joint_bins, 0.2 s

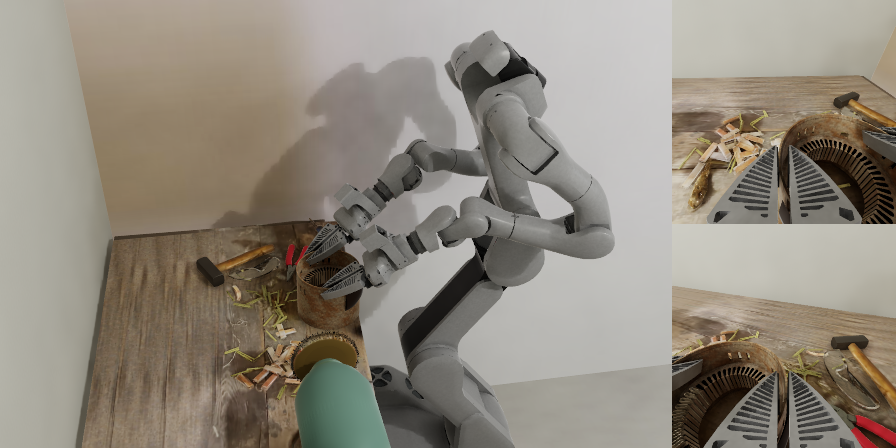R joints -103 -5 -29 -145 -13 -55 2, 427 21 124, 78 35 -52, 40 -91 -1, 11. L joints 121 5 14 -153 0 44 15, 397 162 121, 85 -1 -53, -1 -100 0, 13. Camera 521 1570 1289, -8 -82 -56, -99 10 0

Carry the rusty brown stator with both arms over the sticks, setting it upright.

130 128 126 121 127 120 128 0 127 128 129 121 128 136 128 0
